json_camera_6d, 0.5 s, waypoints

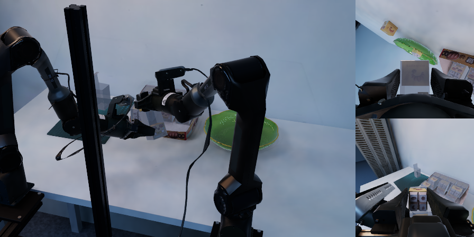R -89 -65 1241, -53 -17 83, 84 -21 49, 42. L -91 38 1253, 87 15 47, -48 4 88, 46. Camera 803, 0 -86 -52
{"right": {"position": [-0.089, -0.065, 1.241], "rotation": [-0.093, -0.963, -0.255, 0.844, -0.212, 0.493], "gripper": 0.042}, "left": {"position": [-0.091, 0.038, 1.253], "rotation": [-0.115, 0.988, -0.107, -0.477, 0.039, 0.878], "gripper": 0.046}}

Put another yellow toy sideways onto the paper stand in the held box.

{"right": {"position": [-0.085, -0.062, 1.254], "rotation": [-0.092, -0.959, -0.267, 0.846, -0.217, 0.487], "gripper": 0.032}, "left": {"position": [-0.091, 0.038, 1.253], "rotation": [-0.115, 0.988, -0.107, -0.477, 0.039, 0.878], "gripper": 0.037}}
